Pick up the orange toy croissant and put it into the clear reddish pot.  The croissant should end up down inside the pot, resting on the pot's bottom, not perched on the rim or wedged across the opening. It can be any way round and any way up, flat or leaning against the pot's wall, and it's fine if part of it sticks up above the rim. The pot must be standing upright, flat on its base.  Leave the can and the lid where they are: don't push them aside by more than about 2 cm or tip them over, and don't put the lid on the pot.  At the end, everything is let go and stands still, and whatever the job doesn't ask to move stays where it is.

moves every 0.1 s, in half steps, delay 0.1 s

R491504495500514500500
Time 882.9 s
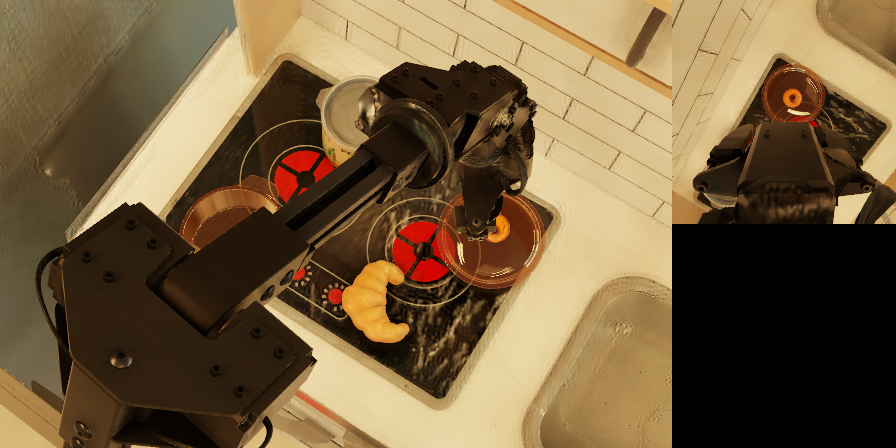C572 R528685315513599507502493600056

R478512489501528504500
R471518480501546506500
R464524474501560508500
R462526471501564508500
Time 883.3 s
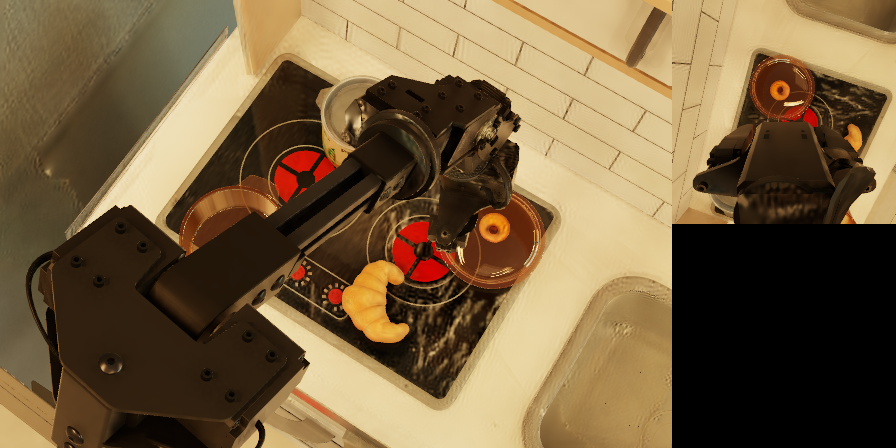C572 R524688312511599505531492595056

R460526471501564508500
R460524471501564508500
R460524471501564510500
R460522473501564510500
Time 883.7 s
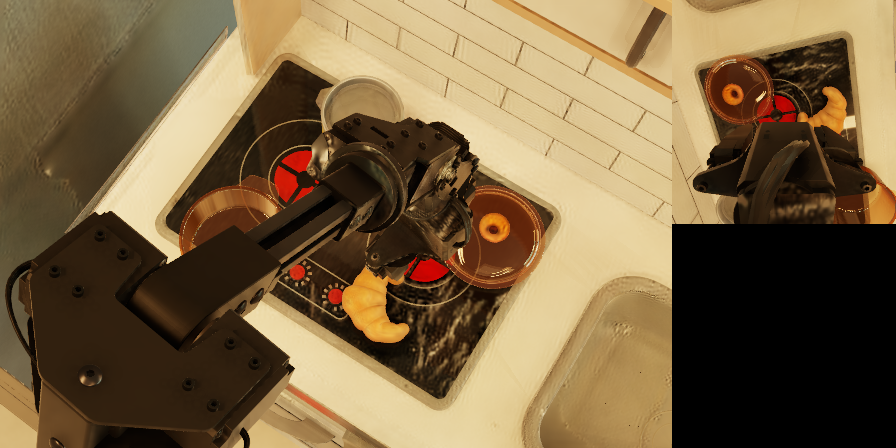C572 R517693306508600502574493567056

R460524471501566510500
R462524473503564508500
R464524474501560508500
R473520481501542508500
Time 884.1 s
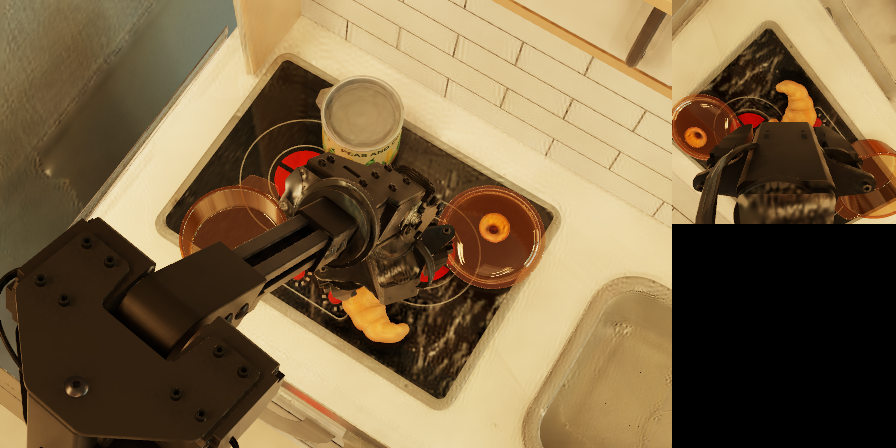C572 R509697301504600501597496525056

R480516486499526506500
R489508491499514504500
R493506495
R494504497
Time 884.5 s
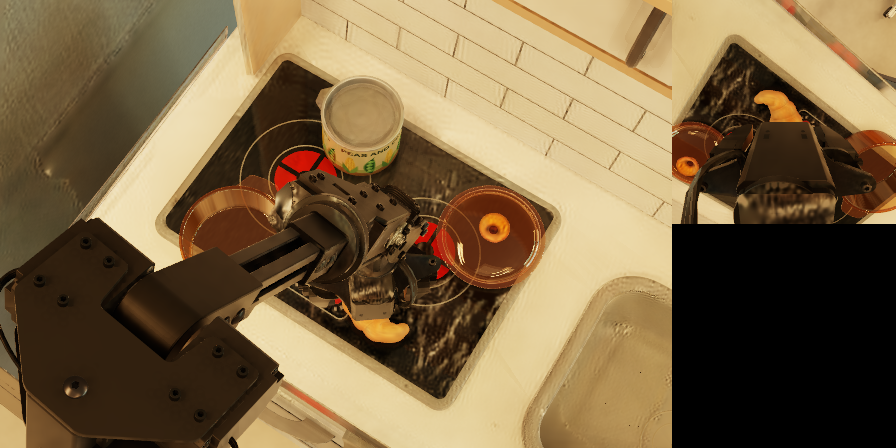C572 R507699299502600501600498509056

R494504497
R494504497
R494504497
R496504499
hold
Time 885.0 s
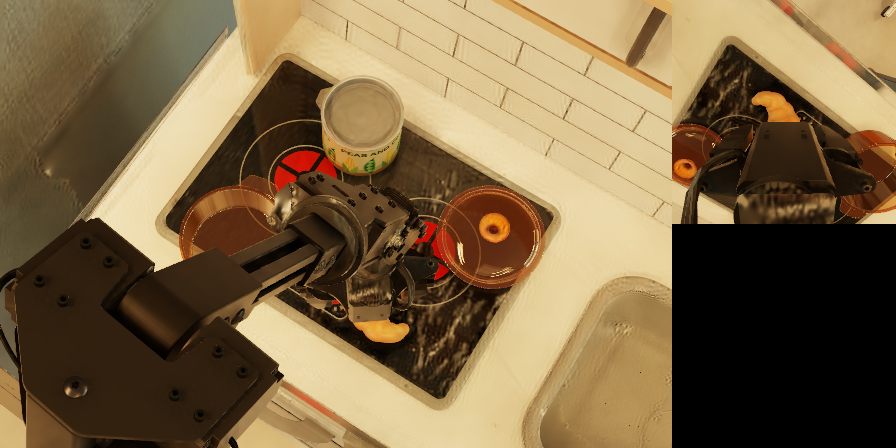C572 R506699299501600501600499508056

hold
R500516502
R505532505502498500500
R504542503
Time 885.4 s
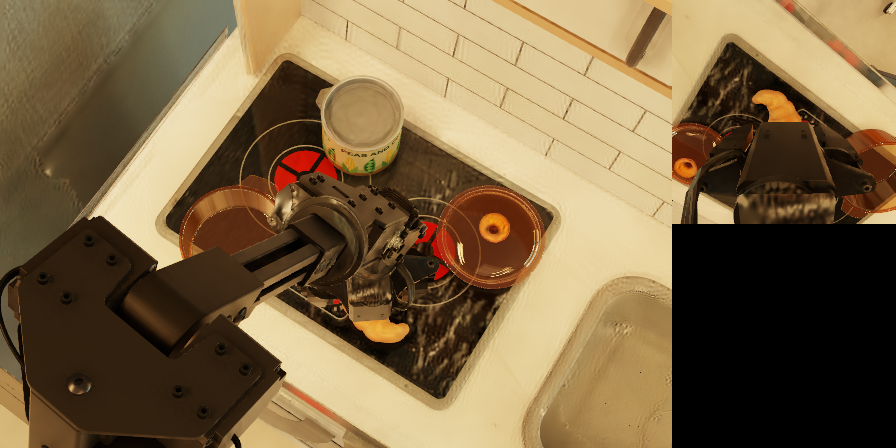C572 R506701299501600502600499507056

R504542503
R504530503
R504520503
R502512502502500498460
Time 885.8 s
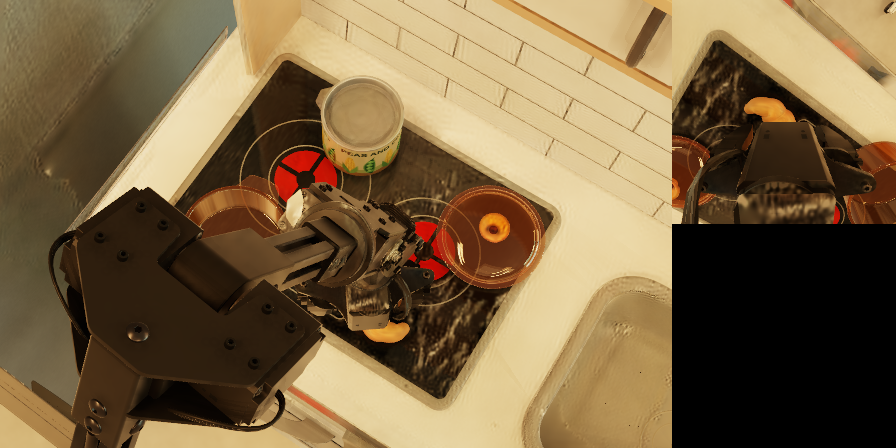C572 R506708299500600501600500507056

R503506504502500498460
R502502502500500500460
R502502502498500500467
R500504500498500500468
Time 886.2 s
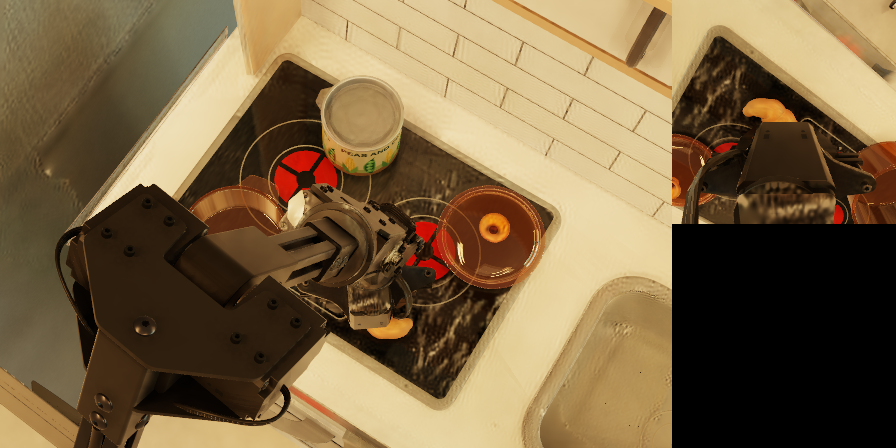C572 R507708300502600503600498507032

R500502500498498500468
R492478499
R482456500
R471428508498498500490
R460408517
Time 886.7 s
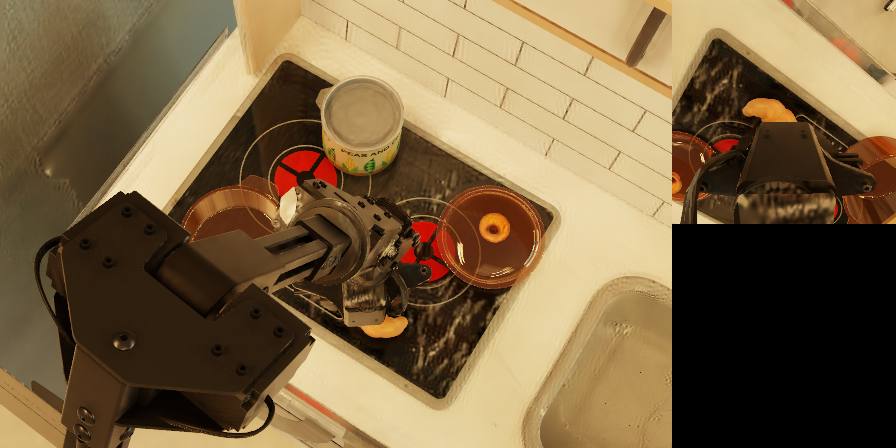C572 R505704300500600501600500506032

R437434530502494498490
R418468537502494498490
R408500534500494498490
R408514534500492498490
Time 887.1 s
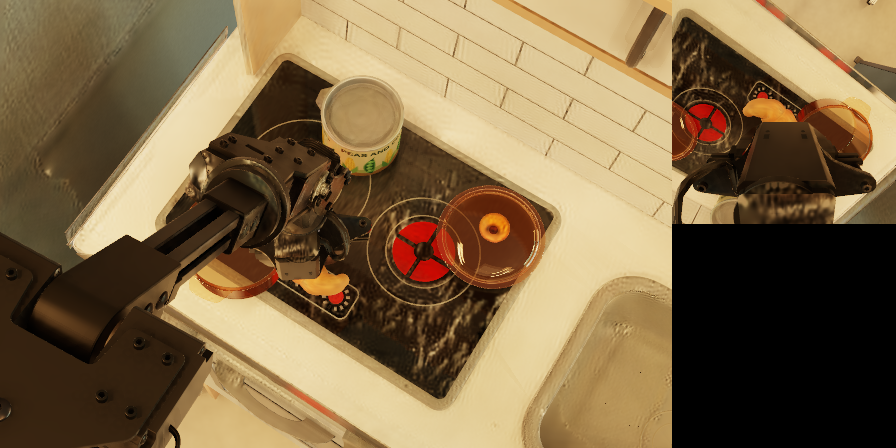C572 R492694306500600502600500505032

R433512527500492498490
R457508524502494498490
R481504513
R497500506
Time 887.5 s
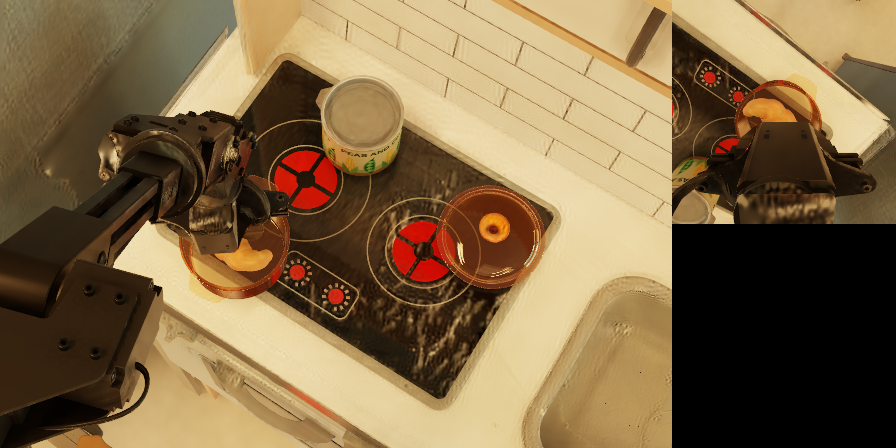C572 R480696310499600501600500507032

R501498506
R501498504
R501498504
hold
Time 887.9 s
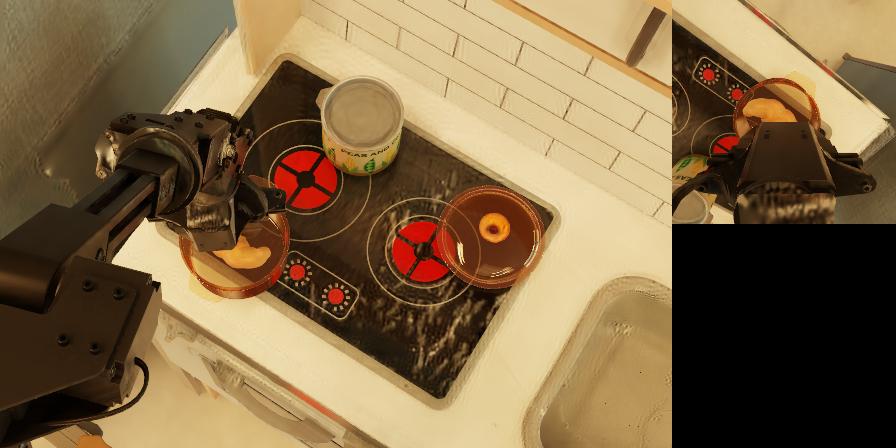C572 R480696311500600502600500508032

hold
hold
R504512503
R508526503500502502490
R506544499
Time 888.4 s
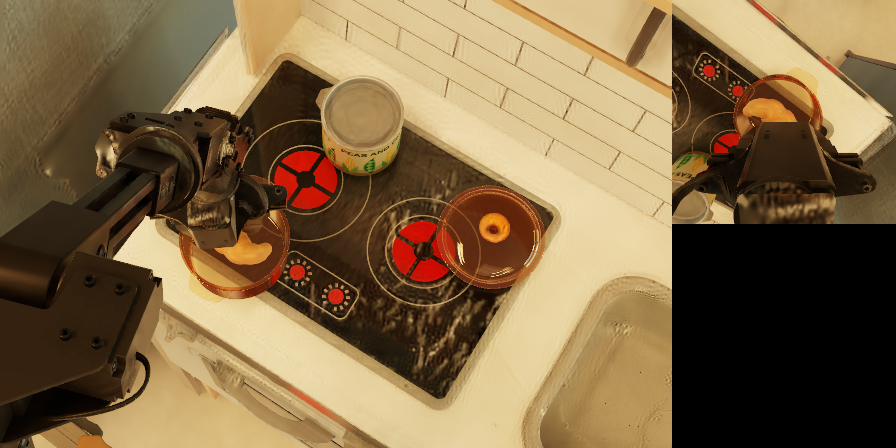C572 R480697312500600503600499508032

R501552496
R501542496498502502514
R501532496498502502506
R502516498
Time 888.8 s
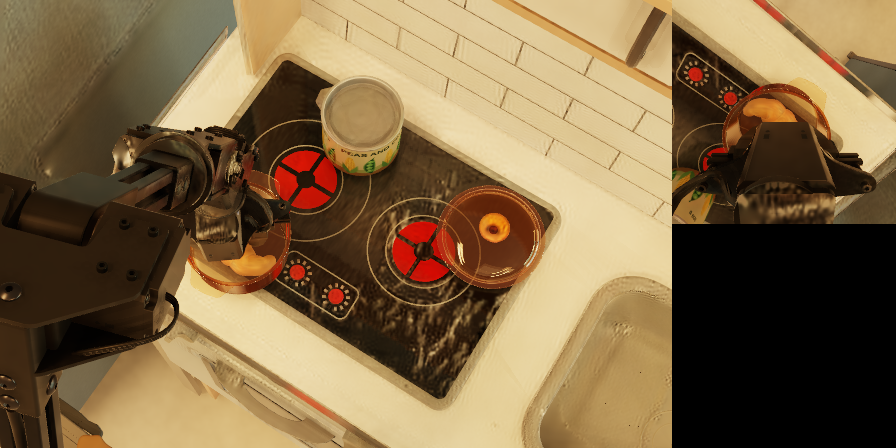C572 R480706312500600503600499509036

R499506496
hold
hold
R499484496
R499468492498500500500
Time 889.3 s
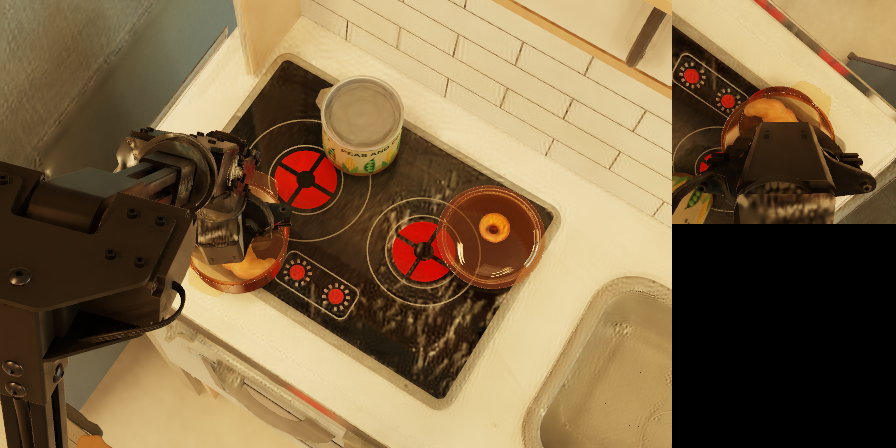C572 R480707312500600502600500508038

R498442498
R499424504502500500500
R515436474502500500518
R531456442498500500518
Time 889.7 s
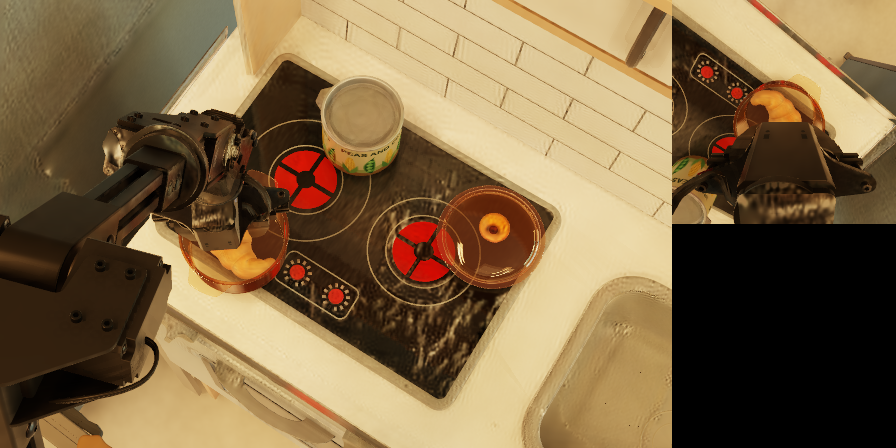C572 R480697312500600503600500508041

R542464424496502501510
R546464423
R530476452
R511490478
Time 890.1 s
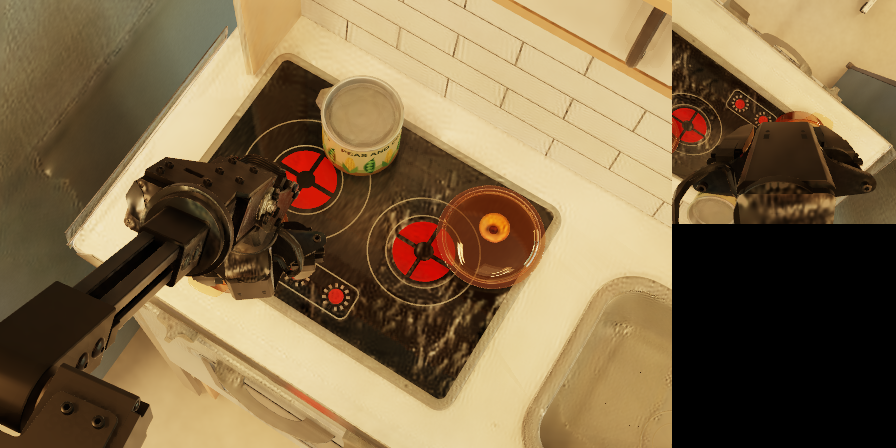C572 R488690300500600503600500508054

R501498490
R497498492
R499498492
R499498492
R499498494
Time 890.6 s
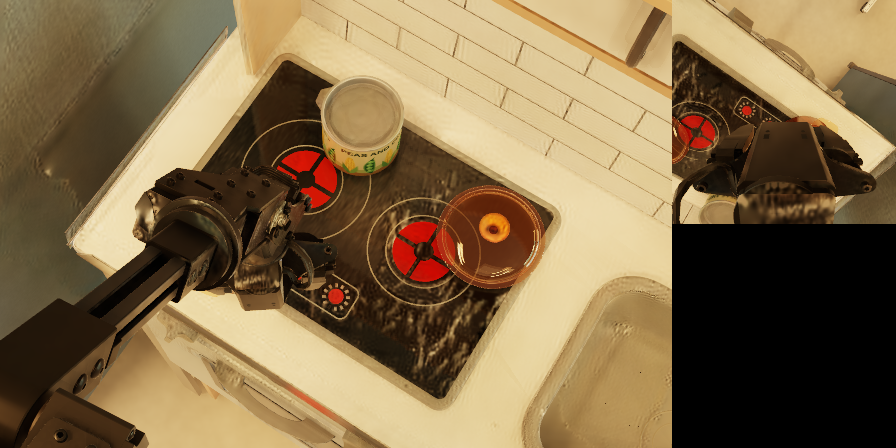C572 R489689298500600502600499507054

hold
hold
hold
hold
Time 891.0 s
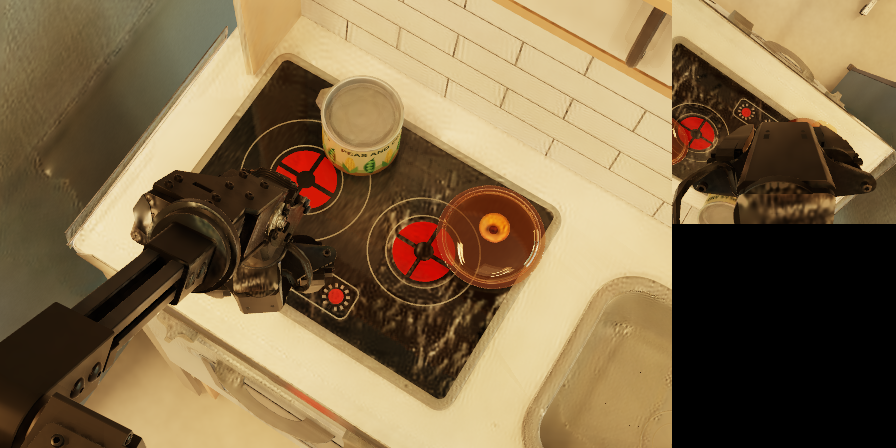C572 R488689298500600502600500507054

hold
hold
hold
hold
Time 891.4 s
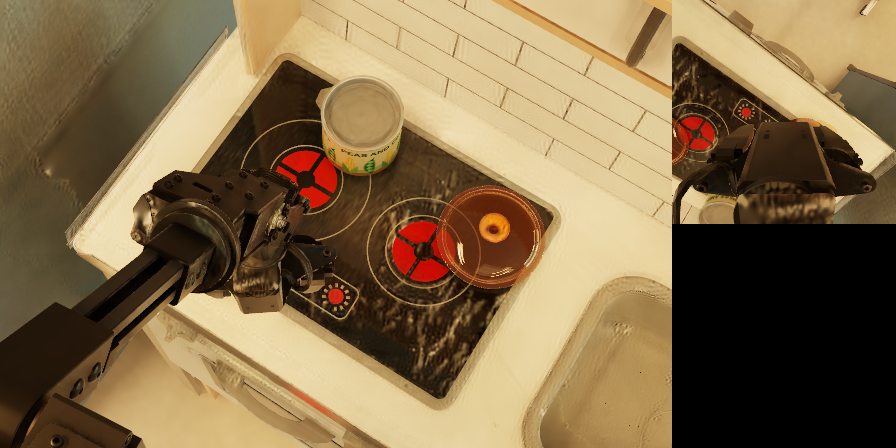C572 R488689298500600502600500507054

hold
hold
hold
hold
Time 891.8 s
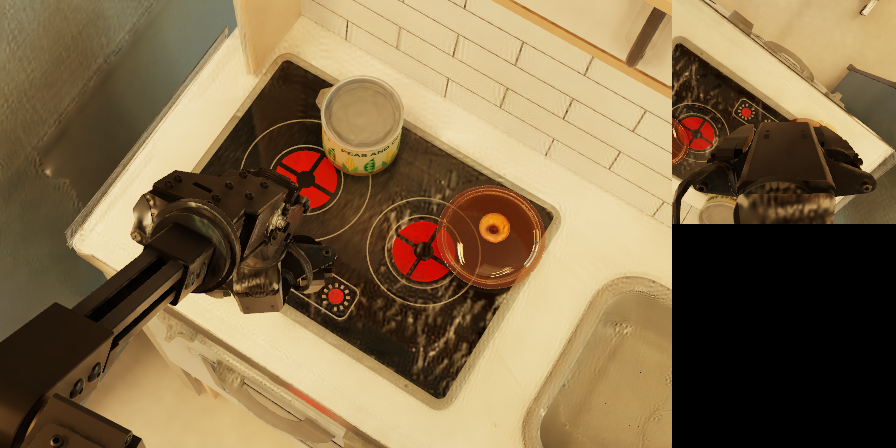C572 R488689298500600502600500507054

hold
hold
hold
hold
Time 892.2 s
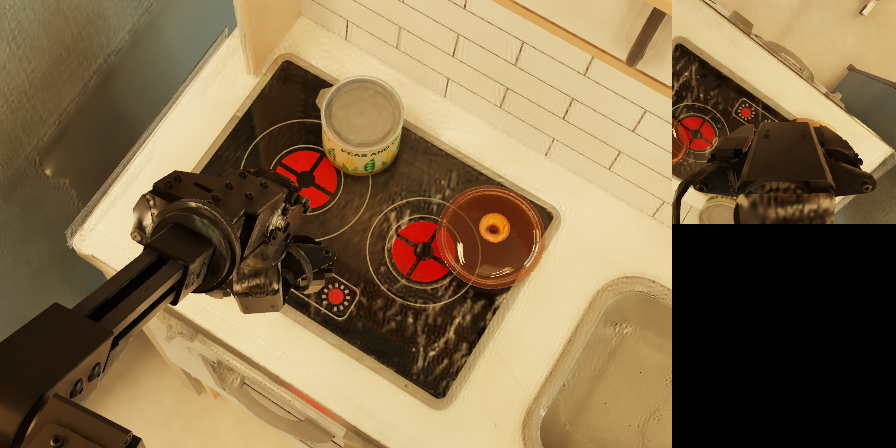C572 R488689298500600502600500507054

done
